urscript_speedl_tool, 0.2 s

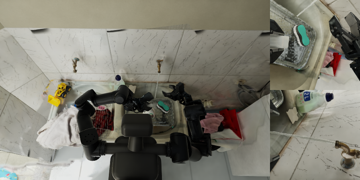R 238 1100 619, -60 41 68, 75 0 66, 71. L 99 1109 478, 60 76 25, 37 2 -93, 23. Camera 1326, 0 87 49, 100 0 0

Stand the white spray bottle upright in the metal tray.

speedl(in_tool([0.000, 0.000, 0.000, 0.00, 0.00, 0.00]), a=5) # right
rq_move(83) # right
speedl(in_tool([-0.045, 0.019, 0.084, 0.01, 0.01, 0.01]), a=5) # left
rq_move(255) # left
